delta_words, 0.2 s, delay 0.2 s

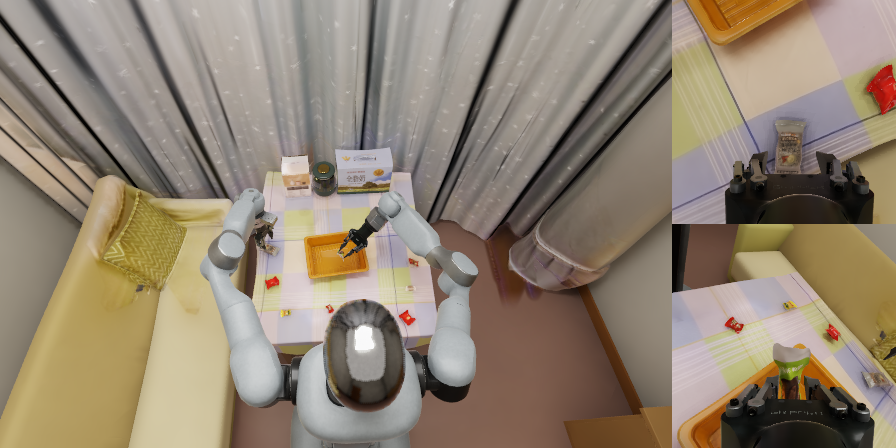R 8 1262 642, -65 67 -35, -72 -40 57, 29. L -314 1343 739, 6 100 -3, -38 0 -93, 60. Camera 1415, -1 85 53, 100 1 0

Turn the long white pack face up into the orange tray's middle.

R left 2 down 17 away 27 tipaway 23 ccw 15 tipright 17 close 21 L left 15 down 8 away 9 tipaway 1 cw 1 tipleft 3 close 1
